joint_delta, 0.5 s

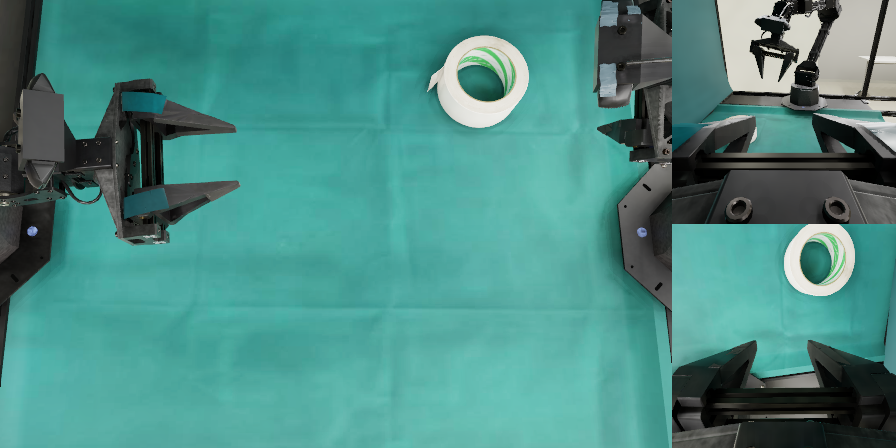R joints -34 -38 48 -1 63 -31, 117 -285 177, 16 25 -95, 99 -4 16, 51. L joints 4 -22 70 0 -49 -1, 35 114 229, 10 -99 1, -99 -10 1, 51. Camera -141 15 773, 20 -1 -98, 1 -100 2

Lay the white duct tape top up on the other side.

R500501500501499500501 L500500500500500500501
